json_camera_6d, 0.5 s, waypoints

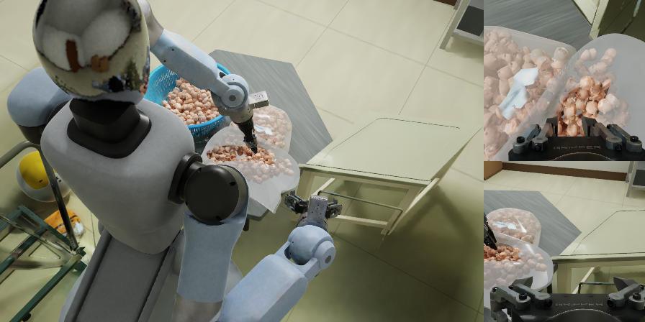R 200 92 1213, 17 -32 93, 98 18 -12, 103. L 44 -46 1468, 24 52 82, 16 82 -56, 32. Camera 1263, 1 -57 -82
{"right": {"position": [0.200, 0.092, 1.213], "rotation": [0.130, -0.930, -0.343, 0.977, 0.180, -0.118], "gripper": 0.103}, "left": {"position": [0.044, -0.046, 1.468], "rotation": [0.958, -0.262, -0.115, 0.156, 0.816, -0.556], "gripper": 0.032}}

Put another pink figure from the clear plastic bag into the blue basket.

{"right": {"position": [0.200, 0.092, 1.213], "rotation": [0.130, -0.930, -0.343, 0.977, 0.180, -0.118], "gripper": 0.103}, "left": {"position": [0.051, -0.016, 1.506], "rotation": [0.959, -0.260, -0.112, 0.156, 0.815, -0.559], "gripper": 0.031}}
